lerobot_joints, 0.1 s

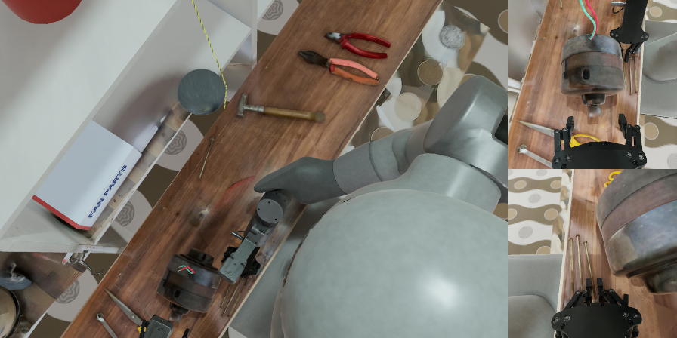R joints 3 9 -54 -57 -17 -4 33, 171 104 17, -4 72 -69, 100 5 0, 9. L joints 19 48 14 -86 7 -6 -56, 225 274 118, 11 -57 -82, -98 -19 0, 70. Camera 156 39 1238, 9 -14 -98, -84 -55 0
{"right_j1.pos": 2.6, "right_j2.pos": 9.4, "right_j3.pos": -54.4, "right_j4.pos": -56.8, "right_j5.pos": -17.3, "right_j6.pos": -4.4, "right_j7.pos": 32.6, "right_grip.pos": 13, "left_j1.pos": 19.2, "left_j2.pos": 48.4, "left_j3.pos": 13.7, "left_j4.pos": -86.4, "left_j5.pos": 6.5, "left_j6.pos": -6.5, "left_j7.pos": -55.6, "left_grip.pos": 100}

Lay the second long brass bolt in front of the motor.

{"right_j1.pos": 1.3, "right_j2.pos": 13.1, "right_j3.pos": -53.7, "right_j4.pos": -63.5, "right_j5.pos": -16.4, "right_j6.pos": -1.8, "right_j7.pos": 34.3, "right_grip.pos": 13, "left_j1.pos": 19.2, "left_j2.pos": 48.4, "left_j3.pos": 13.7, "left_j4.pos": -86.4, "left_j5.pos": 6.5, "left_j6.pos": -6.5, "left_j7.pos": -55.6, "left_grip.pos": 100}
